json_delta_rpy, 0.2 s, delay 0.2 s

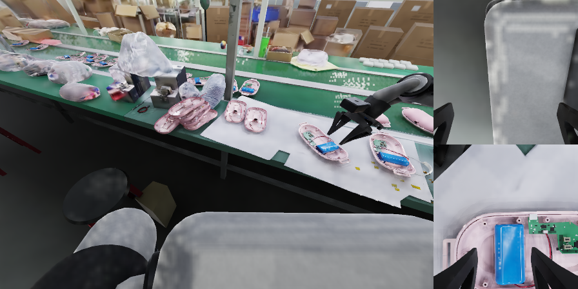R 421 -320 76, -16 47 -87, 95 30 -2, 45. L 146 200 -449, 5 2 -100, -2 -100 -2, 89. Base. Camera 61 62 413, 69 1 -72, 1 -100 0

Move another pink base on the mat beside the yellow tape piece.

{"right": {"position": {"x": 0.5, "y": -0.7, "z": -0.2}, "rotation": {"roll": -0.2, "pitch": -0.1, "yaw": 0.0}, "grip": 0.51}}
